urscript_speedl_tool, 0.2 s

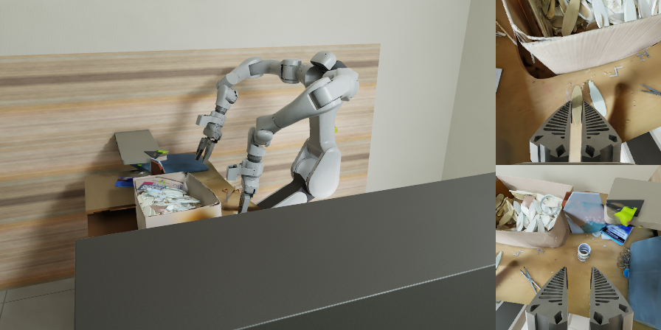R -225 691 1972, -38 89 -25, -57 -1 82, 59. L -27 797 1593, -20 98 -2, -16 -2 99, 24. Camera 830, 0 34 94, 100 0 0

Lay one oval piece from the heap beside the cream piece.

speedl(in_tool([0.000, 0.000, 0.000, 0.00, 0.00, 0.00]), a=5) # right
rq_move(128) # right
speedl(in_tool([0.002, 0.001, 0.020, 0.00, 0.01, 0.00]), a=5) # left
rq_move(212) # left
